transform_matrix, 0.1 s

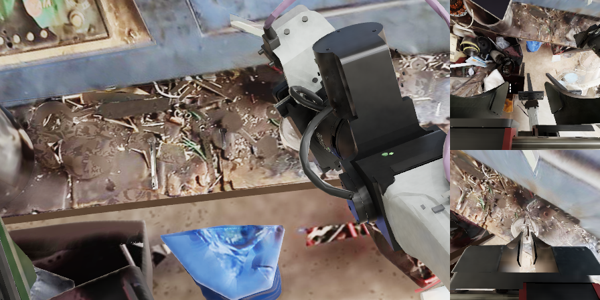R 419 -92 43, 69 25 -68, 34 -94 0, 17. L 274 189 307, 50 -2 -87, -3 -100 0, 87. Camera 140 -43 714, 39 8 -92, -24 -95 -18
right matrix: 0.641 0.341 0.688 0.419 0.235 -0.940 0.247 -0.092 0.731 0.004 -0.683 0.043; gripper: 0.017
left matrix: 0.866 -0.029 0.499 0.274 -0.023 -1.000 -0.018 0.189 0.499 0.004 -0.867 0.307; gripper: 0.087

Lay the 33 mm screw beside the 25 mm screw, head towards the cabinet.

right matrix: 0.656 0.339 0.674 0.418 0.235 -0.941 0.244 -0.093 0.717 -0.002 -0.697 0.035; gripper: 0.016
left matrix: 0.866 -0.029 0.499 0.274 -0.023 -1.000 -0.018 0.189 0.499 0.004 -0.866 0.307
